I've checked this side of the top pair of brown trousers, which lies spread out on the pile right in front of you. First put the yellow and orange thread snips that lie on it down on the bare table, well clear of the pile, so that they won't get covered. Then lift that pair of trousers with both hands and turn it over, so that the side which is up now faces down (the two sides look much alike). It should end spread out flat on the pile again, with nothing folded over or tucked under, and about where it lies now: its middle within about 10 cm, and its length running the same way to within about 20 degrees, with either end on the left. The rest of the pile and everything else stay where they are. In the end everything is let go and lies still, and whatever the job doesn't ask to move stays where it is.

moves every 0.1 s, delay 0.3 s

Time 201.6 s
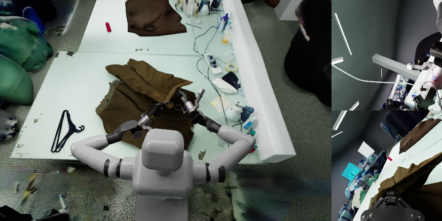C561 R525750440455501589557577528000e613728332 L507723395574462555549587495000e386739324

hold
L487507506500499503540
L474513512500498506540
L456522520499496510540
L445526524498495512540
L440529529498493514530
L441529531499493514518
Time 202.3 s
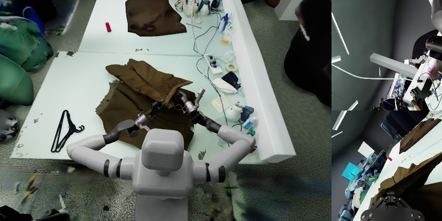C561 R525750440455501589557577528000e613728332 L498728398576468557542590494040e382734320

L445529534499494513505
L447530538499495513500
L452531543499495512500
L454531546500495511500
L460531549500496510500
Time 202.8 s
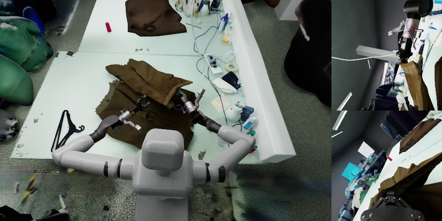C561 R525750440455501589557577528000e613728332 L473743412575487564523597493070e376724312

L463532551500496509500
L465531552500496509500e517525525
L465532552499496509500e520525527
L468527546499495507500
L473523540500496506500
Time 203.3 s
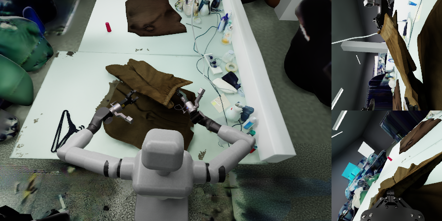C561 R525750440455501589557577528000e613728332 L451760434572502569504600492070e380729319

L482515530500498505500
L486512523500498504500
L492506515
L496504510
L499501505
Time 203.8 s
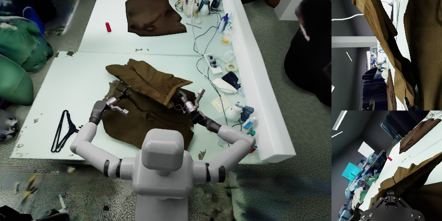C561 R525750440455501589557577528000e613728332 L438774453567512573493599490070e388737331

L501499502
L502498501
L502498500
L502498500
L502498500
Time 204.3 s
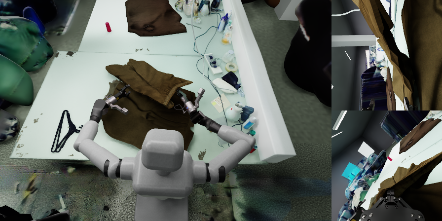C561 R525750440455501589557577528000e613728332 L435775456566513574492599490070e391738334

L501499501
L501499500
hold
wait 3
L504506499494498500481
L508512498489497499481
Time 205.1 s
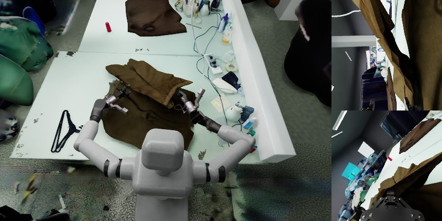C561 R525750440455501589557577528000e613728332 L436775456567513573492599491070e391738334

L514516495486497498487
L515518496484497497500
L514515496486497497500
L512512497489497498500
L509507498492499498500
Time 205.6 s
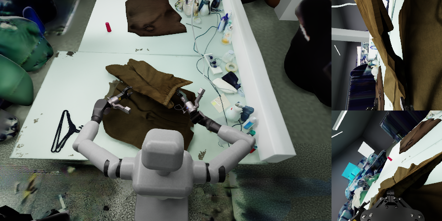C561 R525750440455501589557577528000e613728332 L440782455563526573495595470052e390737333

L506504499495500499500
L503500501
L501498501
L501498501
L501498501
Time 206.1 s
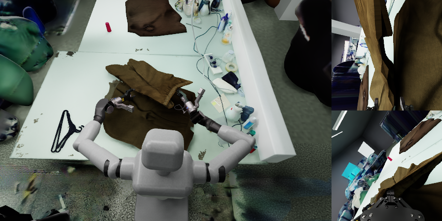C561 R525750440455501589557577528000e613728332 L443786454562534571498591458052e391738333

L501498501
L501498501
L500498501
hold
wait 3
L504502504
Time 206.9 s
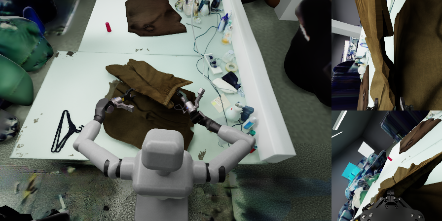C561 R525750440455501589557577528000e613728332 L443786454562534571498591458052e391738334

L508504508
L512506512
L513508514
L515508515
L515507515
L515504516
L514503516
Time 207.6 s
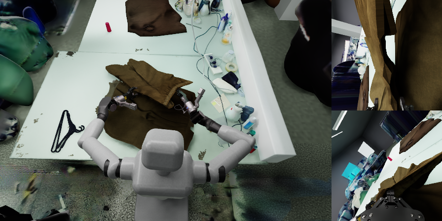C561 R525750440455501589557577528000e613728332 L448788460562534571498591458052e396740339

L509497510506500495500
L505492504512500489500
L499497499511500490500
L498498498508500492500
L498498499505499495500
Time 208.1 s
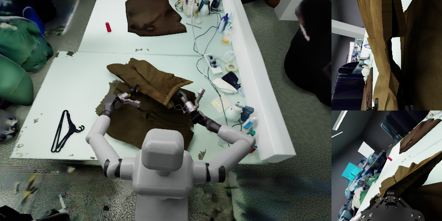C561 R525750440455501589557577528000e613728332 L454786467564525573503593465052e404742345

L499500499503499497500
L499501499501500499460
L500501499500500500460
L500500500500500500460
L500499500501500500478
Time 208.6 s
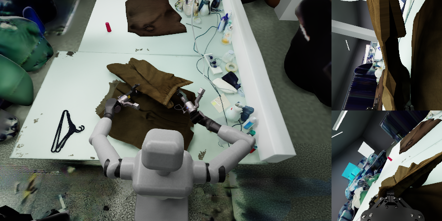C561 R525750440455501589557577528000e613728332 L453785466565510575513596475046e407746345

L500500500501500500481
L500500500500500500482
L500500500500500500482
hold
hold
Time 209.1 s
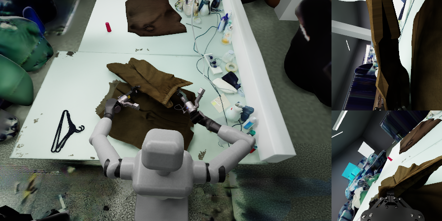C561 R525750440455501589557577528000e613728332 L453785466565510575513596476019e407746345

hold
hold
hold
hold
hold
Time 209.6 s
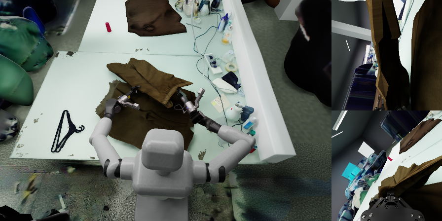C561 R525750440455501589557577528000e613728332 L453785466565510575513596476018e406745345

hold
R503501498 L500494498
R506501495500500498500 L501488497501500501490
R511501491501500497500 L503477496503499501490
R514502489501500497500 L503469495504499501490
R518503485502500496500 L505462490505499501490
R521505482502501495500 L507459487506499501490
R526510479501503492500 L508463483505497502490
R529512477500504489500 L508469481505495502490
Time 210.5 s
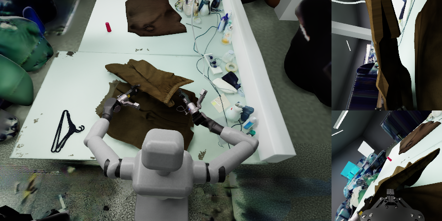C561 R529749437454500589560574530000e617726328 L454777464564510577510597479018e400743340

R531513475500505487500 L508476478504495502490
R531512475500505487500 L509479478504495502490
R531513475500505487500 L508480478504495502490
R532513476500505487500 L508480477504495502490
R531513476500506488500e509493470 L508481477504495502490
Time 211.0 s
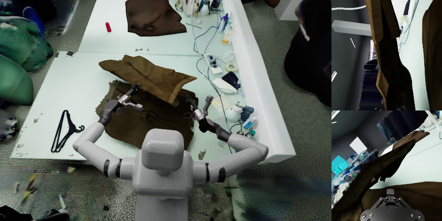C561 R542753426460505591574561529000e624722316 L457764456557507582507599487018e389739331

R531514475500506488500e508493470 L508481477504495502490
R526515477499504490500 L508483480503496501490
R522513482498504492500 L507485484503497501490
R516509487499503494500 L505488489503498501490
R511507490499502496500 L503490492503498501490
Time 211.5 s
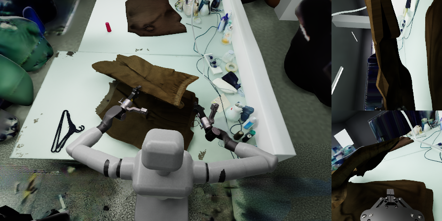C561 R558759413470511595589541523000e628717303 L460756444547505588503600492018e384735323

R508506493499502497500 L502492495
R505505495 L502494496
R503504497 L502495498
R502503499 L501495499
R501502499 L501495500
